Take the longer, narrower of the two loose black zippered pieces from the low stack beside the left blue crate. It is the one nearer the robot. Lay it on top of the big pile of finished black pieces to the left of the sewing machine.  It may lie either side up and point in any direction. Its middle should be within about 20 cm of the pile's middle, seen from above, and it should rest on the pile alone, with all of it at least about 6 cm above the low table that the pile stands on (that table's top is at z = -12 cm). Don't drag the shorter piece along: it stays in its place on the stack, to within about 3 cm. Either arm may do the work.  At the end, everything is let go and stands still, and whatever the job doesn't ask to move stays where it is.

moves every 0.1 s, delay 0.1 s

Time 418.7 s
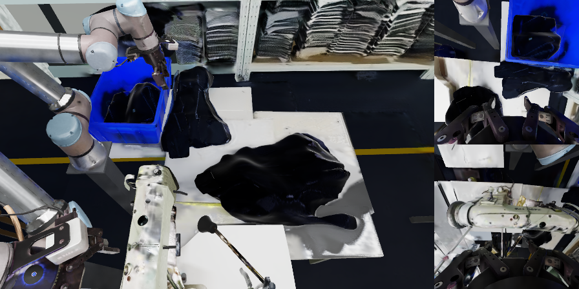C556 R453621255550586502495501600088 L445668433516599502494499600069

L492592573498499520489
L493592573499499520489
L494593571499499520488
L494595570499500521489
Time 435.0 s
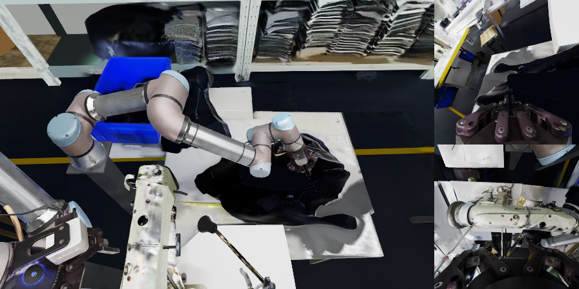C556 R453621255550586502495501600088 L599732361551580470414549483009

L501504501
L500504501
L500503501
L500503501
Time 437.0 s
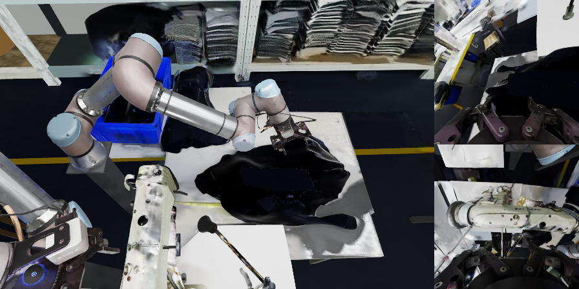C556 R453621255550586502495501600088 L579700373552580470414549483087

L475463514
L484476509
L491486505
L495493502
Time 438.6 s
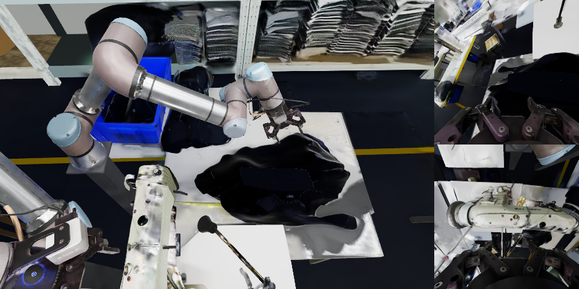C556 R453621255550586502495501600088 L571689378552580470414549483087

hold
hold
hold
hold
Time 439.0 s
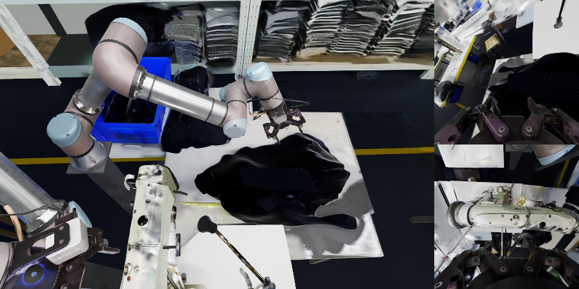C556 R453621255550586502495501600088 L571689378552580470414549483087

done
